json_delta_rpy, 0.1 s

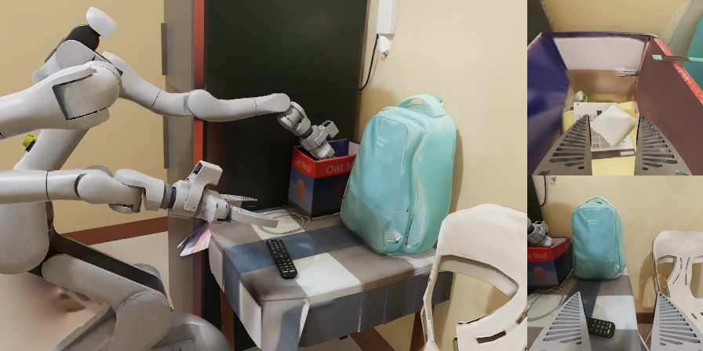R 347 -252 235, 94 2 -34, 2 -100 0, 119. L 847 168 144, 69 4 -72, 6 -100 1, 82. Camera 1 -1122 678, 35 87 -34, 93 -37 0

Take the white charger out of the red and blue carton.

{"left": {"position": {"x": 0.9, "y": 0.8, "z": 4.5}, "rotation": {"roll": 0.0, "pitch": -0.8, "yaw": -0.1}, "grip": 0.34}}
